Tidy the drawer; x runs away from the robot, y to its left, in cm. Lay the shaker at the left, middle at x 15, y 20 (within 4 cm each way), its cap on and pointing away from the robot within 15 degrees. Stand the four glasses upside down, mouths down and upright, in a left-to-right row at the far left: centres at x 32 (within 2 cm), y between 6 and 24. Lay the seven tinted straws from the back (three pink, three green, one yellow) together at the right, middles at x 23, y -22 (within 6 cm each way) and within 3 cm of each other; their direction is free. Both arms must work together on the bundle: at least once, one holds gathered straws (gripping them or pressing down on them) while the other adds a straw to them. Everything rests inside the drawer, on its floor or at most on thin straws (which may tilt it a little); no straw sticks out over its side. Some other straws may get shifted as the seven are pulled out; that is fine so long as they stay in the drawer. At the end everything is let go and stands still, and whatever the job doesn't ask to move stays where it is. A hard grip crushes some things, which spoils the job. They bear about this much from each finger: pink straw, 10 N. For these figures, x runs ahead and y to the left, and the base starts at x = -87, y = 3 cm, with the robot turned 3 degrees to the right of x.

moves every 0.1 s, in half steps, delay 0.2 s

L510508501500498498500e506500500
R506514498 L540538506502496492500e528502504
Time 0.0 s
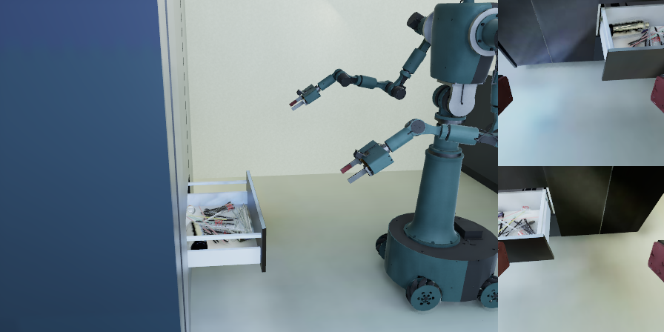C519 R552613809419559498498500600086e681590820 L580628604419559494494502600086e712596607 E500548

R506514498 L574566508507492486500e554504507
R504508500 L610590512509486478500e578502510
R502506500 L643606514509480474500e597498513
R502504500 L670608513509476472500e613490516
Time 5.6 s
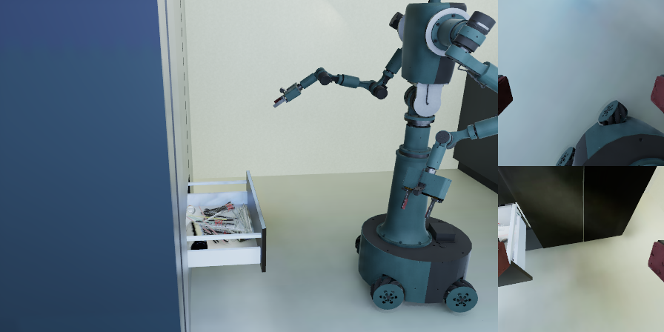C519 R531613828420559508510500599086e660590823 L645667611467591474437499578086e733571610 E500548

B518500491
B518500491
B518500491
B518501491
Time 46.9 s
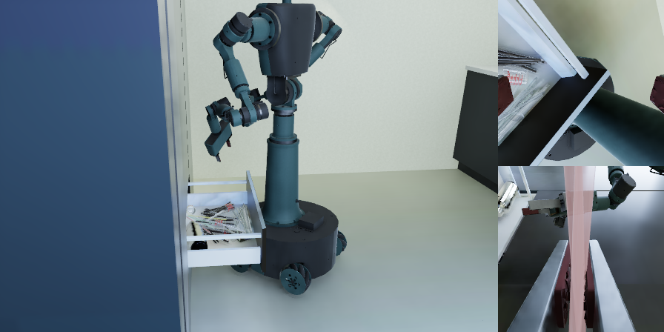C519 R486622797467501406501400499005e556585821 L467658737512587547554454571085e490583638 E500548

L475568375460522531500
L474568378464524528500
L474568378465526527500
L473566379469528529500
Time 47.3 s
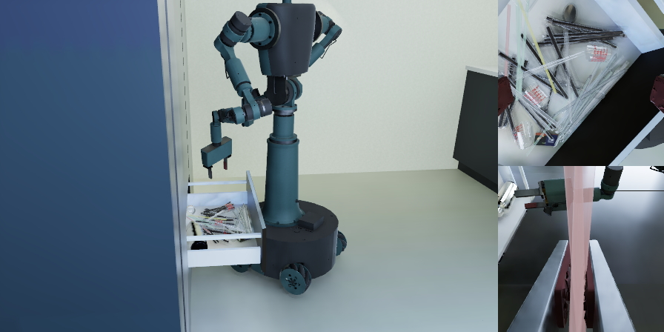C519 R486622797467501406501400499005e556585821 L461673710497598518572490569085e493579633 E500548

L471566380472530530500
L472566382474534529500
L474566384477534526500
L474558395479530525500
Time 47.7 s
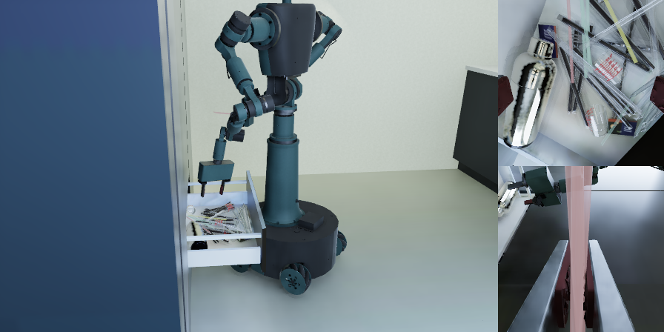C519 R486622797467501406501400499005e556585821 L455688684476597499584521549085e495576629 E500548

L475550407479528522500
L478550425483522514500
L476550446487516512500
L477546467492508506500
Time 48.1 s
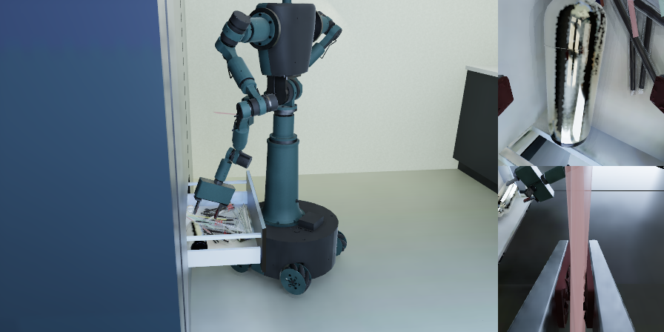C519 R486622797467501406501400499005e556585821 L450700662460591491587541527085e497575630 E500548

L480544485497504502500
L485524496
L493504505
hold
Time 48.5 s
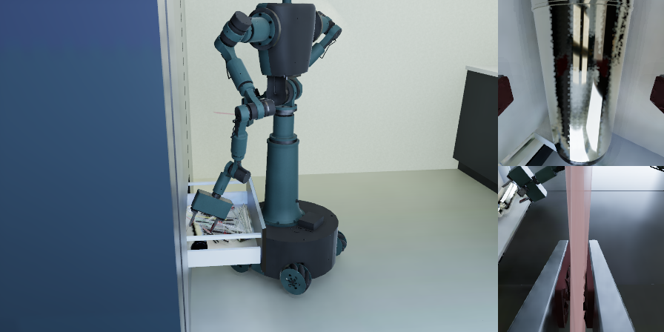C519 R486622797467501406501400499005e556585821 L446708657456589489587545522085e496579634 E500548

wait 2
L499502498
L497506500
L496506501500498500500
L497506500
L497506500
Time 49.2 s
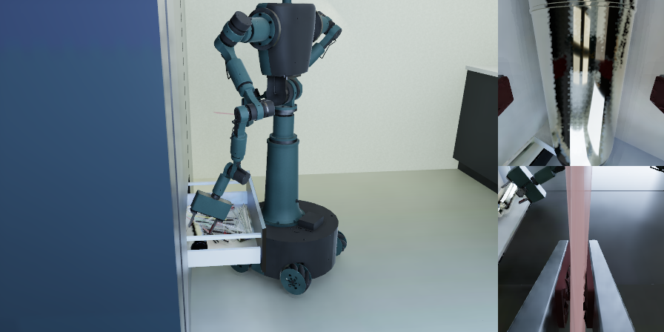C519 R486622797467501406501400499005e556585821 L445709658456589489587545522085e495580635 E500548

L497506500
L497506500
L496506498500498497500
L496506498
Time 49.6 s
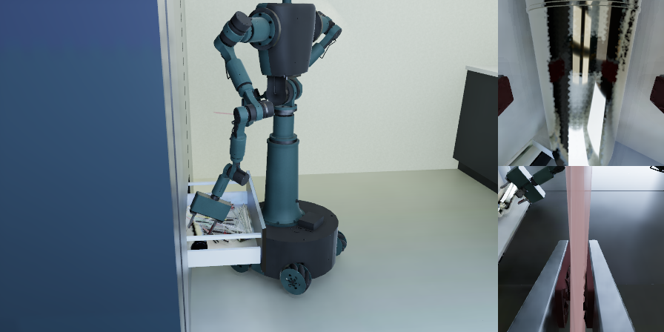C519 R486622797467501406501400499005e556585821 L445710658457589489587545522085e494581636 E500548

L497506500
L497506500
L497506500
L497506500
